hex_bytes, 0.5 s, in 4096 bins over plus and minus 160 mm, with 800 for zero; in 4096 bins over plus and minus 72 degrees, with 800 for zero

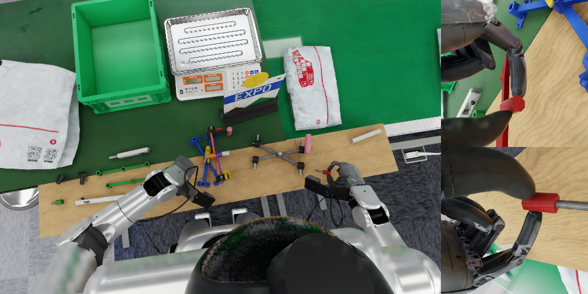R 386 962 120, -3 100 0, 29 1 96, 12, tips 63 144 96, 66 138 130, 26 100 80, 23 99 84, 8 124 87. L -132 963 88, -35 92 -18, -52 -35 -78, 12, tips 37 -137 102, 22 -132 143, -11 -109 87, -17 -111 85, -26 -133 88. Camera 1008, 0 98 22, 100 0 0

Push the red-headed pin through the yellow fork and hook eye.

B5E6F076F7A986E733FFF80080080080080080080080080080080080080080080093D7DE5218F4997810FFF800800800800800800800800800800800800800800800
